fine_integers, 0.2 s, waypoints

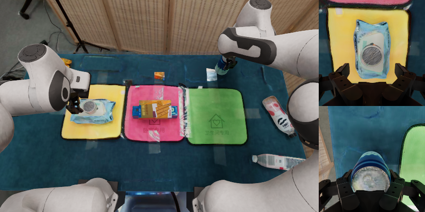R 637 -304 109, 0 1 -100, -100 -6 0, 63. L 374 328 159, 0 0 -100, -100 -5 0, 85. Camera 103 -10 880, 34 2 -94, 6 -100 0
63664,-30413,10912,-22820,21523,63,6310,37369,32753,15881,-22791,21614,58,8499

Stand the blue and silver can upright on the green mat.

58781,-27591,13455,-22849,21521,90,2291,37377,32751,15879,-22790,21614,58,8500
